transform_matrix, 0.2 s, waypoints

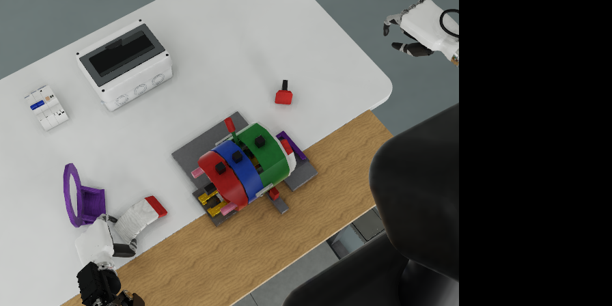R 435 -397 264, 31 60 -74, 78 29 56, 21, tips -110 116 151, -124 163 166, -106 114 121, -122 112 104, -143 110 95. L 444 264 19, 21 -75 -63, 97 21 7, 55, tips 47 101 186, 50 189 196, 52 125 145, 71 130 131, 93 133 126. Camera 27 244 1173, 36 -22 -91, -52 -85 0
right matrix: -0.547 0.778 0.308 0.435 0.749 0.291 0.595 -0.397 0.373 0.557 -0.742 0.264; gripper: 0.021; thumb: -0.110 0.116 0.151; index: -0.124 0.163 0.166; middle: -0.106 0.114 0.121; ring: -0.122 0.112 0.104; little: -0.143 0.110 0.095
left matrix: -0.082 0.974 0.209 0.444 0.629 0.214 -0.747 0.264 -0.773 0.070 -0.630 0.019; gripper: 0.055; thumb: 0.047 0.101 0.186; index: 0.050 0.189 0.196; middle: 0.052 0.125 0.145; ring: 0.071 0.130 0.131; little: 0.093 0.133 0.126

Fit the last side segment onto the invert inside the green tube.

right matrix: -0.579 0.778 0.244 0.437 0.709 0.333 0.622 -0.378 0.402 0.533 -0.744 0.271; gripper: 0.026; thumb: -0.110 0.117 0.151
left matrix: -0.083 0.975 0.209 0.443 0.626 0.214 -0.750 0.264 -0.775 0.069 -0.628 0.039; gripper: 0.011
